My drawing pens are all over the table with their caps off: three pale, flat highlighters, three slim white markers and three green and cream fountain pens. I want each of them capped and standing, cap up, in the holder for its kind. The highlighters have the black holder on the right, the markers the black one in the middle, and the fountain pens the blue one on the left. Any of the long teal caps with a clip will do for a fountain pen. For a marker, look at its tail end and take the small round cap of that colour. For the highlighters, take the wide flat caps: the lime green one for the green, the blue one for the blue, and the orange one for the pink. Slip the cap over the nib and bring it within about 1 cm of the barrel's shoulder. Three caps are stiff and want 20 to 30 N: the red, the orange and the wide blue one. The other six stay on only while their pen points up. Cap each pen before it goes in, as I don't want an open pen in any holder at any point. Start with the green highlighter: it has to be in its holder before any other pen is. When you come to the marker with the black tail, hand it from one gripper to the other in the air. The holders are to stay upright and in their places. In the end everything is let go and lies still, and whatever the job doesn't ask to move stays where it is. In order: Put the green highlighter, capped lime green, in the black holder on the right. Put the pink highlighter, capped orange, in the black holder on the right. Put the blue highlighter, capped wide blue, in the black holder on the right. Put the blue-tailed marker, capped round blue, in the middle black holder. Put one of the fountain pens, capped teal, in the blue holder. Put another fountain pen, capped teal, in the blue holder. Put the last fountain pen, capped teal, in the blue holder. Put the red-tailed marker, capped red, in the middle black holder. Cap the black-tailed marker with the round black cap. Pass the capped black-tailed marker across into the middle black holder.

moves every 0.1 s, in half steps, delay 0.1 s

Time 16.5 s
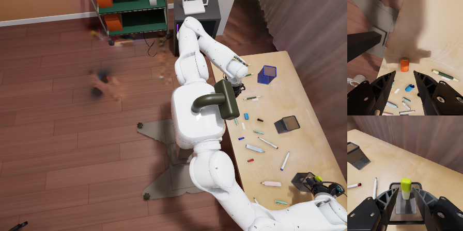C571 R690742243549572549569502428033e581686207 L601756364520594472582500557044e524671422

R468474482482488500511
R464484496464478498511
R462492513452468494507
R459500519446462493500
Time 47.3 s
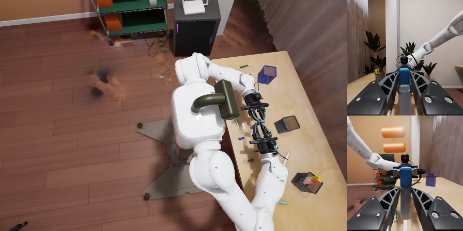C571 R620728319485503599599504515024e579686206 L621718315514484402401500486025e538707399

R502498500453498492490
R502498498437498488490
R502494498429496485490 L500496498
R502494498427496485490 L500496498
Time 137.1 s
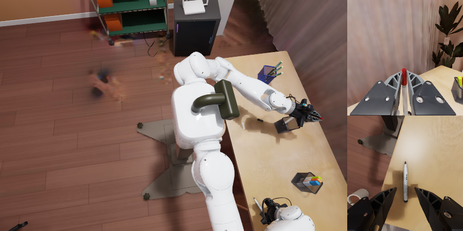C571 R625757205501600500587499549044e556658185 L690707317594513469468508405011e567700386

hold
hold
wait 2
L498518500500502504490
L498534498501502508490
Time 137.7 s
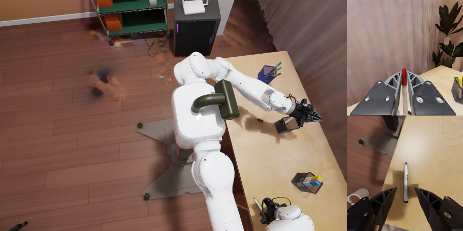C571 R624757206500600500587500550044e556658185 L690707317594513469468508406011e567700386

L498564500
L499582496
L496598498
L496594498
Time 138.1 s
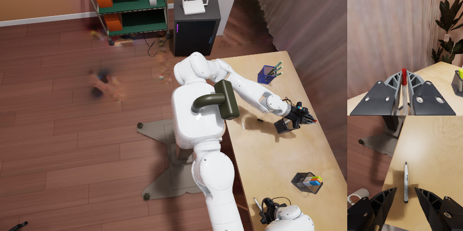C571 R624757206500600500587500550044e556658185 L690719317594515469467507406011e566702384

L496578498
L496564498e491520477
L498536498e492514483
L498522502
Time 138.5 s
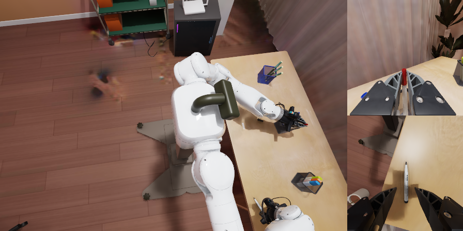C571 R624757206500600500587500550044e556658185 L689733316594516469467507406011e564706380

L500506502498500500514
L500502500498500500512
L498500500500500500509
L496500501
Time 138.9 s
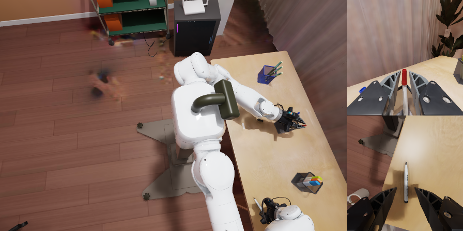C571 R624757206500600500587500550044e556658185 L689734316594516468467507406022e564706379

L485498504
L477496509
L462494513
L452492516
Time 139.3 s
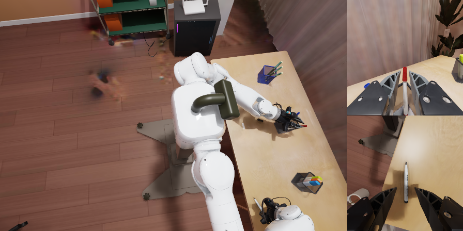C571 R624757206500600500587500550044e556658185 L686734317593516468467507406022e561707382

L441500521496504516523
L433508524492510531523
L432510532491512543514
L427520533491510553500
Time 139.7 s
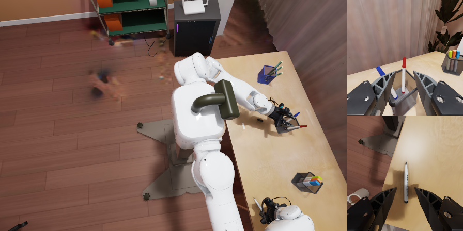C571 R624757206500600500587500550044e556658185 L673736322588531464463498407043e554705392

L431526534496506562500
L434534530502502567500
L448534528512502562500e530490490
L455538523521504561500e550490474
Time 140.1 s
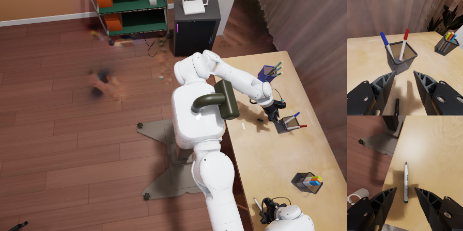C571 R624757206500600500587500550044e556658185 L658745328562568461465480409044e554700398

L464540518533508557500
L470538518542514550500
L477532521548514538500
L484526532553512529500
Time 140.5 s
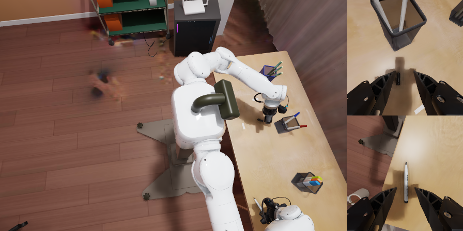C571 R624757206500600500587500550044e556658185 L648755331526594477466486407044e569690394

L494512517533508514500e560422469
L506500513512504501500e524464489
L505498509
L501500504
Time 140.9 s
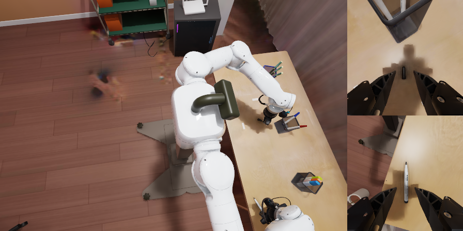C571 R624757206500600500587500550044e556658185 L646757333516598493463500407044e580676390

L500500504
hold
hold
hold
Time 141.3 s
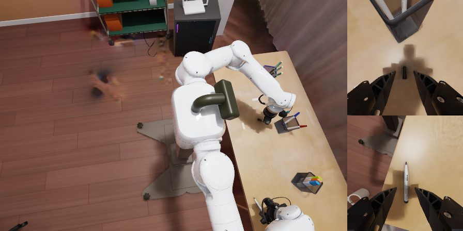C571 R624757206500600500587500550044e556658185 L647757334516598493463500407044e580676390

hold
R502514500502500502485 L500514502502500500485
R504530500502500502485 L498528502502498500485
R502538500500500500490 L494540499500498502491
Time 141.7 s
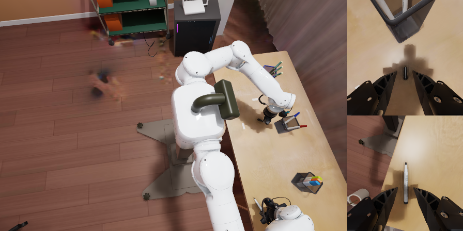C571 R625759206500600500587500550035e557658185 L647758334517598494463501407035e580676390

R500540500 L494544499e509490489
R498532498 L496536500e513478492
R498524498 L501520506
R500514498 L502510502
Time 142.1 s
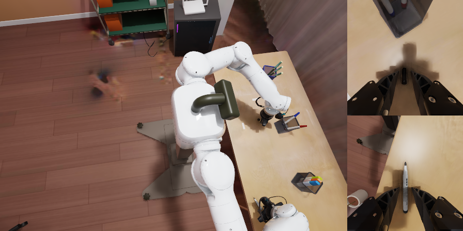C571 R625766206500600500587500550029e560660186 L646765334516599494463500407031e581675388

R500508500 L500508500
R502504498500500500471 L498506498500500500470e509480495
R502502498502500500471 L498504498500500500470e509480495
R500500498500500502484 L502500502502500500483
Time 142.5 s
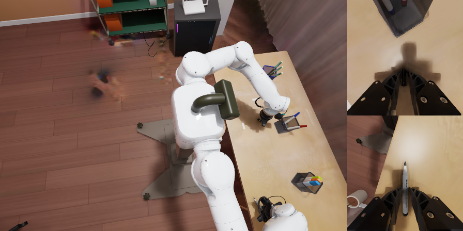C571 R625767206500600501586500550013e561660187 L646767334516599494464500407014e582674388

R498500498500502502490 L500500500500500500489
R498500498500502500490 L502500500500500500489
R500500498500500500490 L500500498500500500489
hold
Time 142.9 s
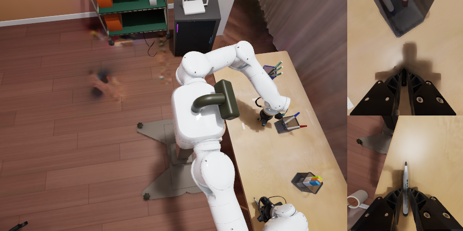C571 R625767206499600501587500550010e561660187 L646767334516599494463501407011e583673387

hold
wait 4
R500488500 L500488500
R500476500 L500476500
R503460529510502499490 L497458494485504494490
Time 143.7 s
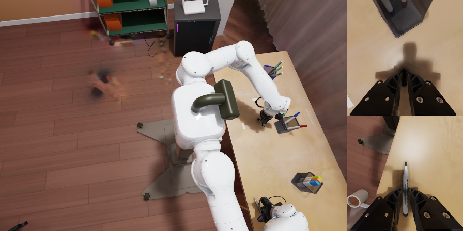C571 R624766205498600500587502550010e560660187 L646765334516599495463501407011e582672389

R505452555520504500490 L494444485469506486490e468462561
R506452579530504504490 L488434482458508479490e447462582
R504456595535504506490 L480428479455514474490
R503460609539504509490 L470422478449518472490
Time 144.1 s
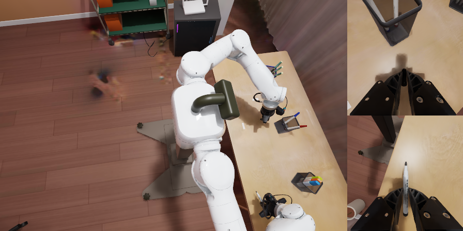C571 R624758218495599516588497547010e559659186 L644754330526592471457484411011e575666400

R501462619543504511490 L469416474446520467490
R501464625547504514490 L463416477446522465490
R498466629549504514490 L457416476446524463490
R496468632548504516490 L454416478447528459490
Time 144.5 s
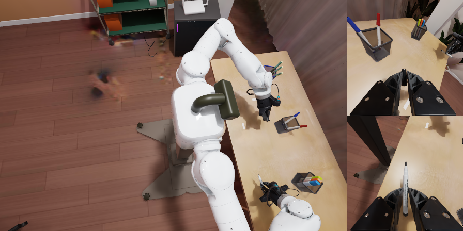C571 R624750243487587547590491542010e564660188 L638736324539564433437465430011e558665414

R495470634548504516490 L454420480449530457490
R495472636548504516490e535542525 L456426482453532456490e465530510
R493472636548504518490e533550528 L457430487456532452490e482536500
R491474636550506520490 L461438489460528453490
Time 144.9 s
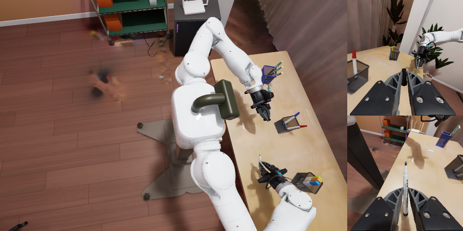C571 R623744270480563575593488535010e571666192 L629717318533520408412471462011e549669418

R494474632548508520490 L463446489464526451490
R493476624546508520490 L469460490469520456490
R491474620544508518490 L475474491475516461490
R492478610542510519490 L487502494487510478490
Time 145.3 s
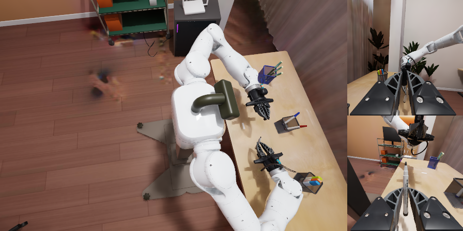C571 R621738297478531593596491525010e578676200 L621705316517486403402496483011e551675415

R493478602540510519490e511566544 L498522500
R494482582534510516490e501560538 L502524502
R496482568530512516490 L500518502
R498492534515508510490 L498512502
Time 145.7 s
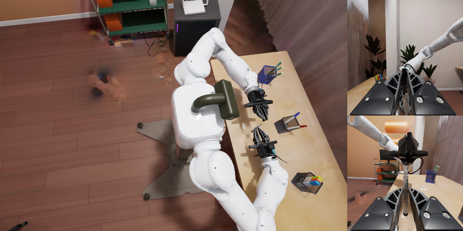C571 R620734315483503599599498517010e580687208 L621707315514481403401502486011e553678413

R499496512 L498506502
R504496500 L498504500
R504496500 L498504500
R504496500 L498504500
R504496500 L498504500
R502496500
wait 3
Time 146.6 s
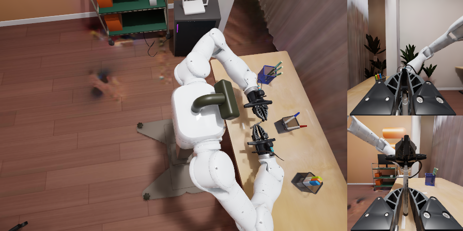C571 R620733318485499599599500515010e580689209 L621709315514482403401502486011e553679413

hold
L498502498
L499504496
L500510496
L500514498
L500512500
L500508500
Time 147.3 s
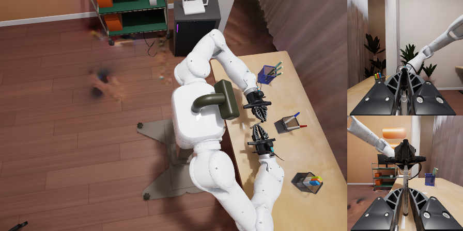C571 R620733318486499599599500514010e580689209 L620711315514482403401501486011e554680412

L500506500
L500506500
L500506500
L500506500
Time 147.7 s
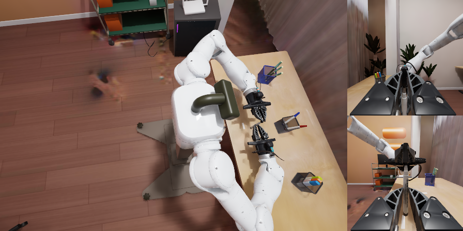C571 R620733318486499599599500514010e580689209 L620712315514482403401501486011e554681412

L500506500
L500504500
L500504500
Le492510499
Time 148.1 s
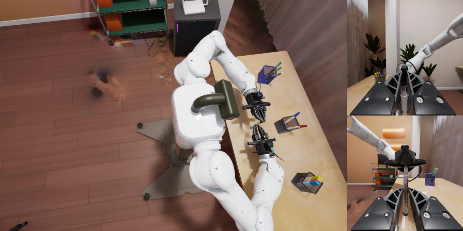C571 R620733318486499599599500514010e580689209 L621713315514482403401501486011e554681411

Le492508501
hold
hold
hold
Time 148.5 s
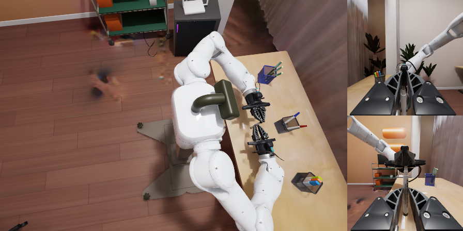C571 R620733318486499599599500514010e580689209 L620713315514482403401501486011e554682411

hold
hold
hold
hold
hold
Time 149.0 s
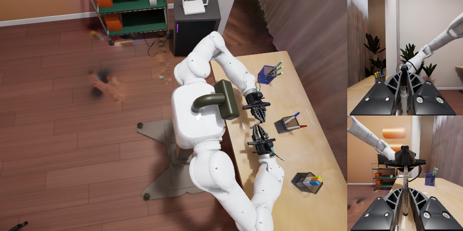C571 R620733318486499599599500514010e580689209 L620713315514482403401502486011e554682411

L502504500
L502506500
L500510500
L500512500
L500514500
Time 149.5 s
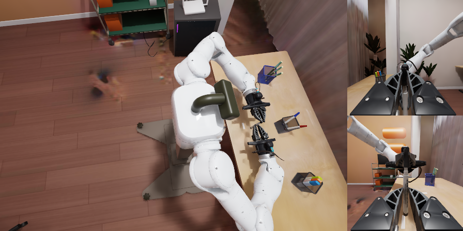C571 R620733318486499599599500514010e580689209 L621715315514482403401502486011e554683411

L500516500
L500516500
L500514500
L500510500
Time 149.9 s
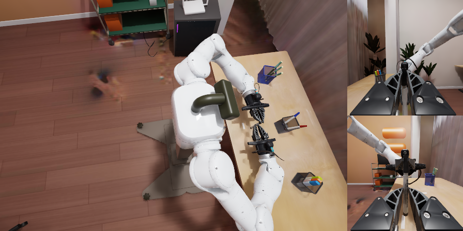C571 R620733318486499599599500514010e580689209 L621717315513482403401502486011e554684410

L500506500e492510499
L500502500500498502516e490508501
L500500500500498500516
L500500500500500500513
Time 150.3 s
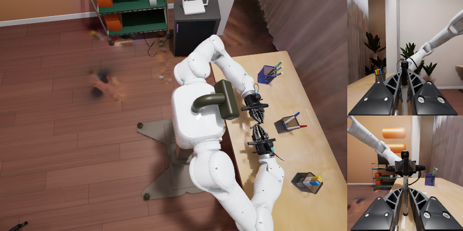C571 R620733318486499599599500514010e580689209 L621718315514482403401501485019e554686409

hold
hold
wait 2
L500506500510500501500
L500512500518500502500
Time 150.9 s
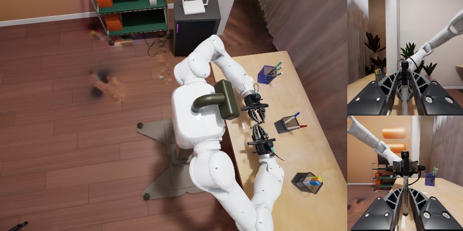C571 R620733318486499599599500514010e580689209 L621719315514483402401501485026e553685410

L500518502532500506500
L498528500543500507500
L500522500544500505500
L498520500540500505500
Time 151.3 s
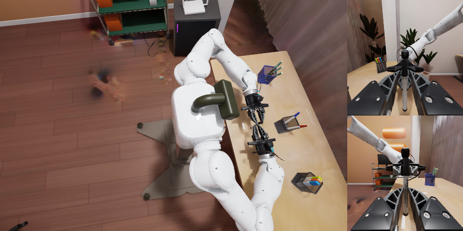C571 R620733318486499599599500514010e580689209 L621725315515509402401500485026e552679413

L498512500526500503500
L498504500514500502500
L500504500506500501500
hold
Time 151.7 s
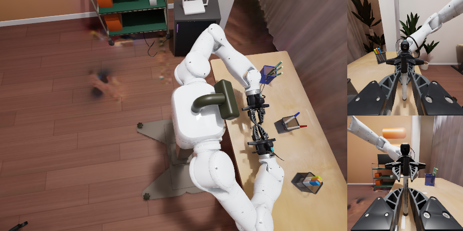C571 R620733318486499599599500514010e580689209 L621727315514526405401500485026e552674415

L500502500500500500474
L500502500500500500474
L500502500500500500486
L500502500500500500490
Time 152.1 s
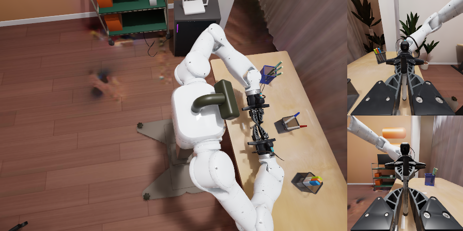C571 R620733318486499599599500514010e580689209 L621727315514526405401500485010e552674415

L500502500500500500490
L500500500500500500490
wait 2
R500500500500500500517
R500500500500500500517
R500500498500500500514
R501500494
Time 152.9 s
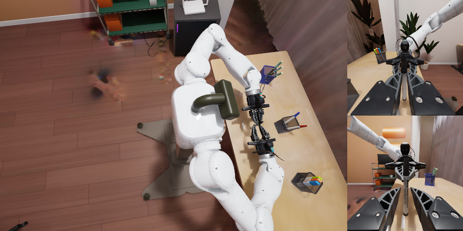C571 R620733318486499599599500514025e580689209 L621727315514526405401500485010e552674415

R505500478 L528494503498480504490
R507502463 L556488505497460506490
R505504442500504500523 L582482508497446506490
R492506431500506500522 L610476520497434506490e484518500
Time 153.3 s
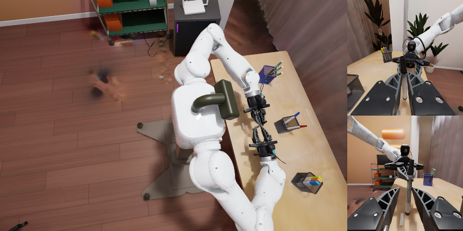C571 R622732313487498599599499513033e579688207 L628726314531526408406496467010e551675415

R493504429500510502512 L615468516498432504490e497526492
R497498429498512502500 L606470503497434506490
R498498437498512500500 L609468501499434506490
R499498443500512500500 L610468504501432504490
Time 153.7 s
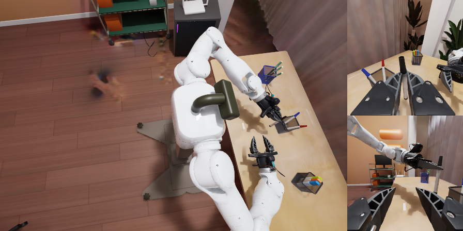C571 R620732300493498600600500507049e573684200 L653722319571528436435493424010e553679412

R500500468500508502500 L604468503503432504490
R501500488 L604472505505434507490e578556405
L596476504505436507490e578552389
L586488509505434509490
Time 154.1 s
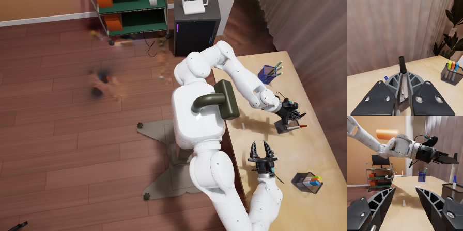C571 R620732295497498600600500503049e570682197 L675717323592534480480496402010e567688397

Re492506499 L568496506505444511490
Re492506499 L556492505503452508490
L532494506501472506490
L512496498500492502490
